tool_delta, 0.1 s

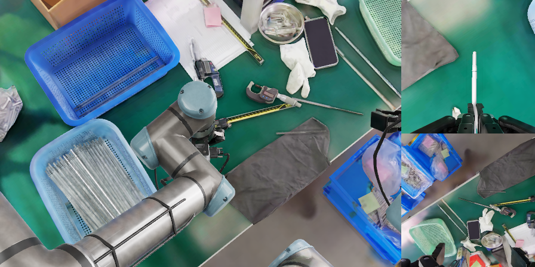R 370 825 311, 0 87 50, -100 1 -2, 88. L -6 1176 356, -1 100 0, -100 -1 -5, 6. Camera 1257, 0 95 31, 100 0 0

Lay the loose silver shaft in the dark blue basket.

L489514436500500501494
